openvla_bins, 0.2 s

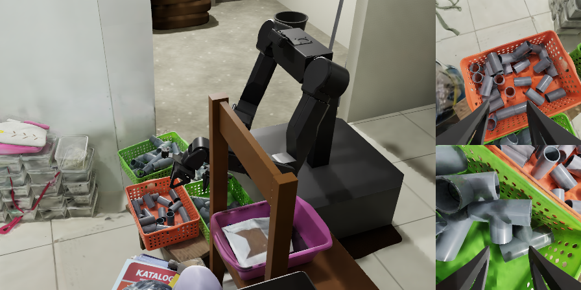R -29 180 1853, -37 92 15, -85 -40 33, 46. L -158 128 1696, -59 68 43, -5 -57 82, 45. Camera 1279, 0 -83 -56

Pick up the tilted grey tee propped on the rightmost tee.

129 128 128 128 128 128 116 128 128 127 127 129 128 113
